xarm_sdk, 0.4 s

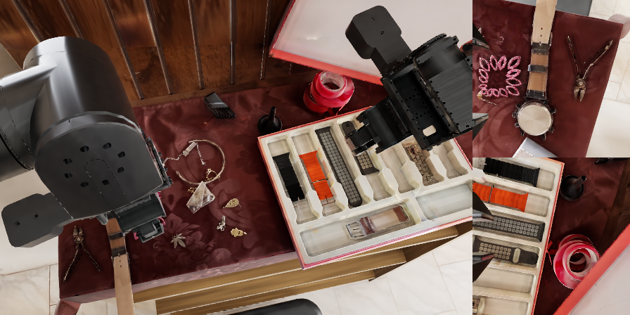R 406 -226 86, 23 7 -97, 29 -96 0, 34. L 378 120 53, 17 3 -99, 96 22 17, 67. Camera 162 23 627, 42 -9 -90, -20 -98 0
right.set_servo_cartesian([405.7, -225.6, 86.1, 179.7, -14.0, 16.8])
right.set_gripper_position(270)
left.set_servo_cartesian([378.4, 120.1, 52.8, 170.1, 0.4, 102.7])
left.set_gripper_position(527)

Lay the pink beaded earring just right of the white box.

right.set_servo_cartesian([405.6, -225.6, 86.2, 179.7, -14.0, 16.8])
right.set_gripper_position(272)
left.set_servo_cartesian([376.8, 123.4, 53.8, 170.1, -0.2, 102.2])
left.set_gripper_position(541)
